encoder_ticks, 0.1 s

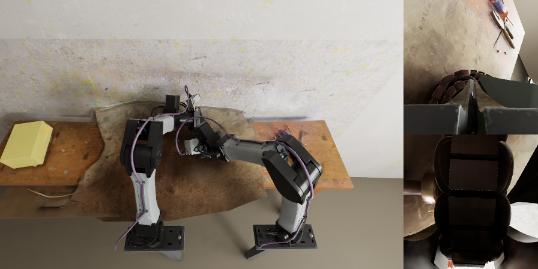R joints 43 106 63 -12 23 -63, 373 -8 65, 65 8 -76, 74 13 65, 46. L joints -7 119 74 1 61 -11, 423 23 91, 23 -91 -34, -54 -42 73, 0. Camera -122 47 834, 57 1 -82, -1 -100 -2
2542,3251,2765,1907,2306,1331,46,1964,3398,2884,2055,2738,1928,0

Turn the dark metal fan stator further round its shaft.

2545,3272,2801,1872,2386,1375,31,1963,3397,2868,2097,2738,1925,0
